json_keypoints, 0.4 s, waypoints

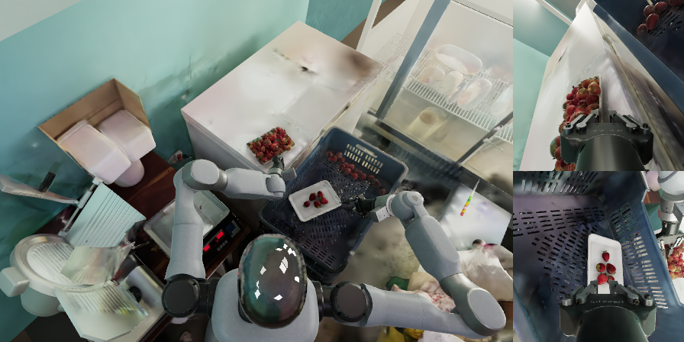R 417 -328 266, 35 51 -79, 73 38 57, 20. L 688 -82 212, 84 -18 -51, -54 -40 -75, 17. Camera -130 39 1449, 51 0 -86, 3 -100 2
{"right": {"points": [374.6, -389.0, 360.8, 402.5, -335.8, 255.0, 431.5, -320.8, 277.6]}, "left": {"points": [587.1, -61.2, 273.8, 678.0, -89.8, 198.5, 698.0, -75.1, 226.2]}}

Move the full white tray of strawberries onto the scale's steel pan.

{"right": {"points": [373.8, -388.5, 361.7, 402.0, -335.3, 256.0, 430.6, -320.5, 278.4]}, "left": {"points": [594.3, -61.2, 270.0, 685.4, -89.6, 194.8, 705.3, -74.9, 222.7]}}
